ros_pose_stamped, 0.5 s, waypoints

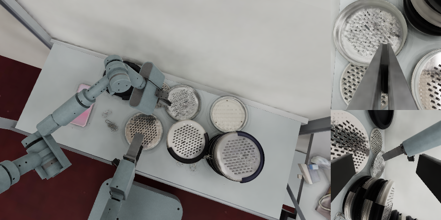R 363 51 130, 93 0 -37, 37 0 93, 88. L 539 9 62, -1 -50 -87, -100 0 1, 0. Camera 357 -43 914, 18 5 -98, 31 -95 0
right_pose: {position: {x: 0.3627, y: 0.0511, z: 0.1296}, orientation: {x: 0.585, y: 0.583, z: 0.399, w: 0.398}}
right_gripper: {position: 0.0880}
left_pose: {position: {x: 0.5395, y: 0.0086, z: 0.0617}, orientation: {x: 0.685, y: -0.681, z: 0.180, w: 0.186}}
left_gripper: {position: 0.0000}

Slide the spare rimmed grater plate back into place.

right_pose: {position: {x: 0.3626, y: 0.0512, z: 0.1295}, orientation: {x: 0.585, y: 0.583, z: 0.398, w: 0.398}}
left_pose: {position: {x: 0.5680, y: -0.0253, z: 0.0317}, orientation: {x: 0.684, y: -0.682, z: 0.183, w: 0.182}}
